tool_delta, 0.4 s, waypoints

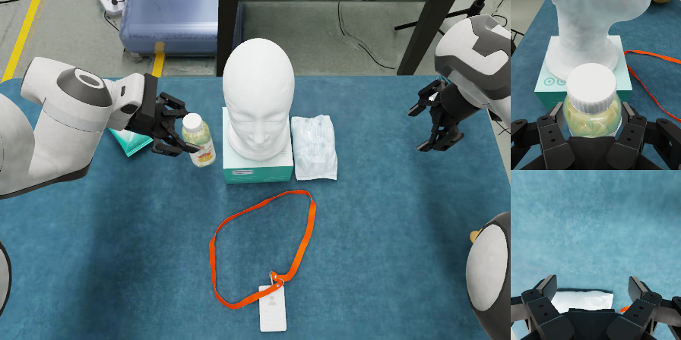R 363 717 414, -31 95 -2, 5 0 -100, 83. L -139 719 407, 76 65 3, 3 1 -100, 62. Camera 861, 0 91 40, 100 0 0

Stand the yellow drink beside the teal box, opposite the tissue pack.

R500500500500500500501 L493484518502497497460
